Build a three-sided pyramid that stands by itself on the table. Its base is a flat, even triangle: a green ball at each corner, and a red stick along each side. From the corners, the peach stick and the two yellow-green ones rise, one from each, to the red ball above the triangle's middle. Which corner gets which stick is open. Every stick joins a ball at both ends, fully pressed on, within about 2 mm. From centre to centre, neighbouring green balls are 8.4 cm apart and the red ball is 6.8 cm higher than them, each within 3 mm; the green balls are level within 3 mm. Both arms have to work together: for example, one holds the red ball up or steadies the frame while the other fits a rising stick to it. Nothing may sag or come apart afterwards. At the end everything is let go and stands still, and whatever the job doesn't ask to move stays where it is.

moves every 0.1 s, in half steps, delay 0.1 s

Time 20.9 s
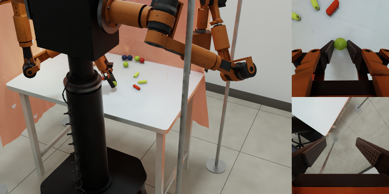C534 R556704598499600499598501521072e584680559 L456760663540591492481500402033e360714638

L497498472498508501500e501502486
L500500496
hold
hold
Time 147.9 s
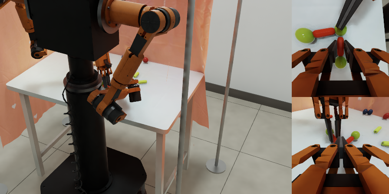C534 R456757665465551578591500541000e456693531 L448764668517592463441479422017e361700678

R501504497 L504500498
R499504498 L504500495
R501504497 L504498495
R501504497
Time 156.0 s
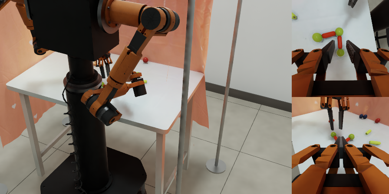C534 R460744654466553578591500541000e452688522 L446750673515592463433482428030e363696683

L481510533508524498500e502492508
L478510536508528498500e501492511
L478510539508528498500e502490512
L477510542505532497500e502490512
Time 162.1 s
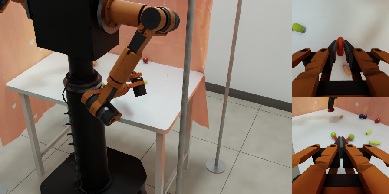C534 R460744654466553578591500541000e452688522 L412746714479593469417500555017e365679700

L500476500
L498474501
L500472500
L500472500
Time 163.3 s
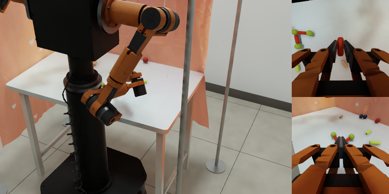C534 R460744654466553578591500541000e452688522 L412729714479593469416499555017e366675703

L502470499
L500476500
L500488500
hold
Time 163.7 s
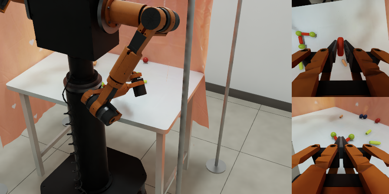C534 R460744654466553578591500541000e452688522 L412725714479593469416499555017e367673704

hold
hold
R480502517e502504504
R435504552498502501500e508514516
R401500575e513520525
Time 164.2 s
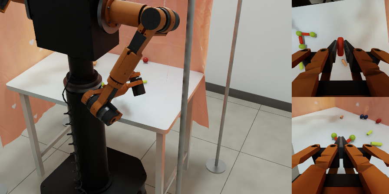C534 R454745659466553577592501540000e453689523 L412725714479593469416499555017e367673704

R416494560504498498500e512518523
R464496526e507508510
R494500506
hold
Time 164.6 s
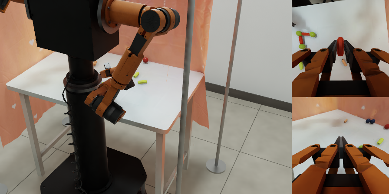C534 R443743667466552578591500541000e454692526 L412725714479593469416499555017e367673704

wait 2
L500502500e500500500
L504506498500494500500e499504498
L508510494502488499500e497508495
L513514491502484499500e496510493
L516520487503480501500e497514490
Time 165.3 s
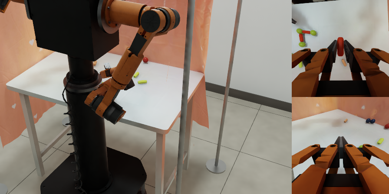C534 R443743667466552578591500541000e454692526 L414726713482593468412499548017e367675703

L518524483503474501500e498518488
L522526482500470500500e494520485
L525530478500466500500e493522483
L526532477501462502500e492524481
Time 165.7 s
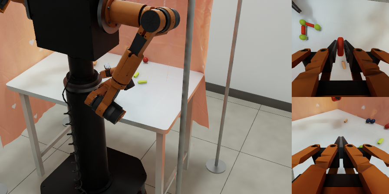C534 R443744667466552578591500541000e454692526 L418731709488593466404498527017e366678700

L529534473501460502500e493526479
L531534472499456503500e492528477
L532534470497454504500e491528475
L533534469496452502500e490530473
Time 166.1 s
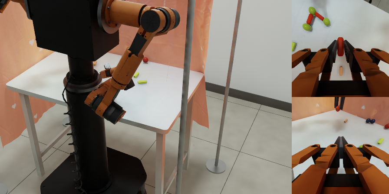C534 R443744667466552578591500541000e454692526 L425738703498593463400495493017e364684696

L535534468495448503500e489532470
L535534468493446504500e489530470
L535532468491446505500e489530470
L534530466489446506500e489528467
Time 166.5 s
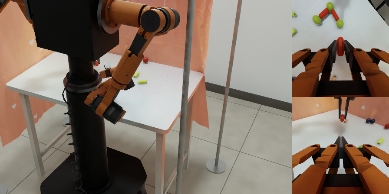C534 R443744667466552578591500541000e454692526 L433745697511591461412491454017e361690690

L534528466488446507500e489528467
L533526469487446505500e487528466
L532522470485446506500e486526465
L530522471483446507500e487524466
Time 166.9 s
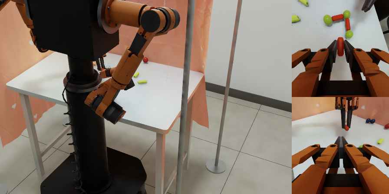C534 R443744667466552578591500541000e454692526 L440751690523588459439481424017e359696683

L529520473483448507500e487524466
L527518474483452507500e487522466
L525516475481454508500e488520468
L525514478480454506500e488520468
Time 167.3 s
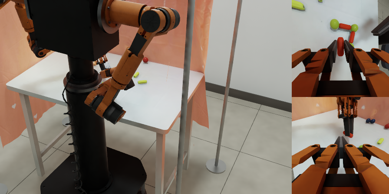C534 R443744667466552578591500541000e454692526 L446754685534584458473467410017e356701676

L522510482482456505500e486518469
L518510483482462505500e487516471
L517510484482466505500e490514473
L515508485485468506500e490512476
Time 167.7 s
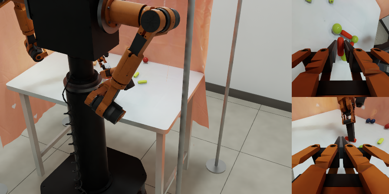C534 R443744667466552578591500541000e454692526 L451756682543580459502454411017e354704670

L511506487487472505500e491510478
L509504491488478504500e492508481
L508504494490482503500e495506487
L506502494494488501500e494504489
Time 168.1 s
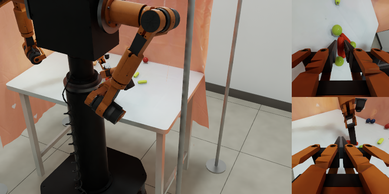C534 R443744667466552578591500541000e454692526 L453757680548578460519447418017e353706667

L503502496497494499500e496504493
Le498502496
hold
hold
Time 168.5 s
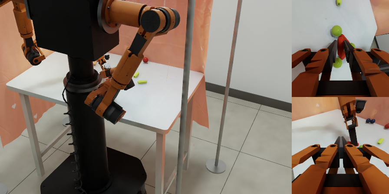C534 R443744667466552578591500541000e454692526 L453757679549578461521445419017e352706665

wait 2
L500504500
L499508498
L499510498498498501500
L499510498
L499508498
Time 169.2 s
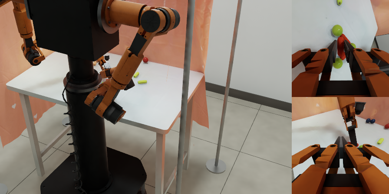C534 R443744667466552578591500541000e454692526 L453759679550577461522445419017e352706665

L502506499
L502506499
L499506498
L500504500
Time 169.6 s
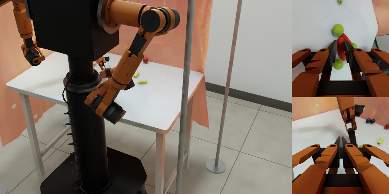C534 R443744667466552578591500541000e454692526 L453760679550577461522445419017e352707664

L500506500
L500506500
L500504500
L500504500
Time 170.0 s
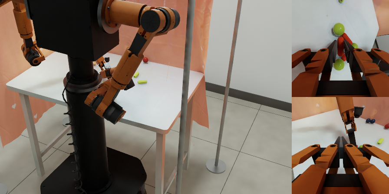C534 R443744667466552578591500541000e454692526 L453761679550577461522445419017e352707664

hold
L500504500
L500506500
L500506500
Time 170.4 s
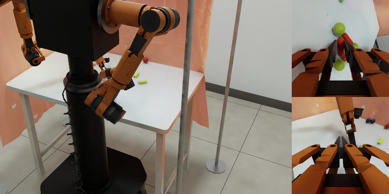C534 R443744667466552578591500541000e454692526 L453762679550577461522445419017e352707664

L500504500
L500504500
L498504501
hold
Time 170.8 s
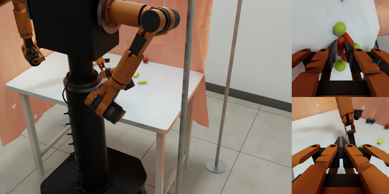C534 R443744667466552578591500541000e455692527 L453763679550577461522445419017e352707664

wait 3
R495510512e506506511
R482538539e518520534
R474556559e528528553
R481546549e524524546
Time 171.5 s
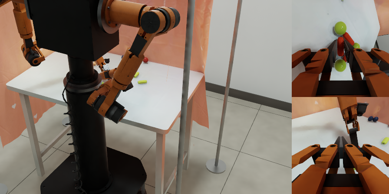C534 R440751673466553578591500541000e457694531 L453763679550577461522445419017e352707664

R493518522e511510521
R498502505
hold
hold
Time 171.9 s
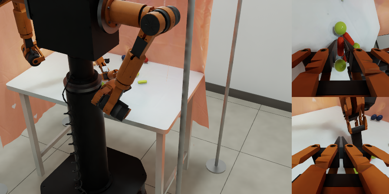C534 R439753676466552578591500540000e459696535 L453763679550577461522445419017e352707664

hold
R501512502e502500504
R500532500e504502507
R502536499e504504507
R502518499e503502505
R500506500
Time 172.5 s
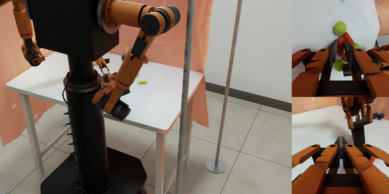C534 R439757677466551579592500540000e459697536 L453763679550577461522445419017e352707664

R499504498
R501504497
R501504497
R499504498
R499506498
R501504497
R501504497
R499504498
R499504498
R501504497
R500504496
R498504496
R499504498
R501504497
R499504498 L498502501
R499504498 L496504502
R501504497 L498504501
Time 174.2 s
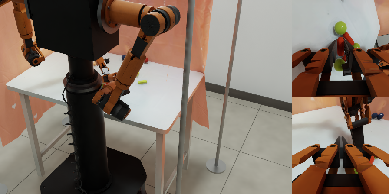C534 R439757677466551579592500540000e459697536 L453763679550577461522445419017e352707664

R501504497 L498502501
R499504498 L496502500
R499504498 L496502500
R499504498 L495500498
